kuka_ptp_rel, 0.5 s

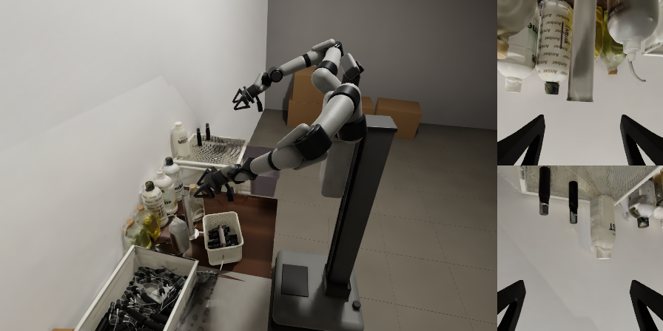R joints -42 104 -43 -130 -90 -14 -2, 462 -305 386, 78 22 -58, -26 97 1, 89. L joints -72 59 -96 -105 -81 15 -34, 514 225 257, 83 5 -56, -10 99 -6, 64. Camera 194 1086 982, 12 -82 -56, -99 -14 0

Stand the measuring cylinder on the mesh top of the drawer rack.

R: GRIP(89.7)
L: PTP_REL {A1 -0.73, A2 -0.12, A3 -1.26, A4 0.56, A5 -2.38, A6 -2.07, A7 1.85}
L: GRIP(65.3)
